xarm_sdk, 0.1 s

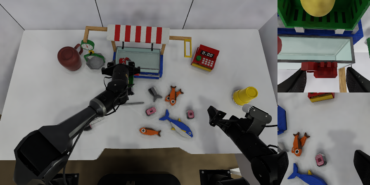R 238 -283 168, 70 8 -71, -27 -89 -37, 90. L 472 63 101, 79 1 -61, -1 100 0, 53. Camera 127 2 757, 31 -1 -95, -2 -100 0
right.set_servo_cartesian([237.6, -282.9, 168.0, -152.1, -37.0, -34.8])
right.set_gripper_position(763)
left.set_servo_cartesian([471.6, 62.8, 101.3, 179.6, 52.2, -179.5])
left.set_gripper_position(451)

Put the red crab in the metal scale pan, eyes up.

right.set_servo_cartesian([237.8, -283.2, 168.0, -152.1, -37.0, -34.8])
right.set_gripper_position(758)
left.set_servo_cartesian([473.6, 63.0, 101.3, 180.3, 52.2, -179.5])
left.set_gripper_position(413)
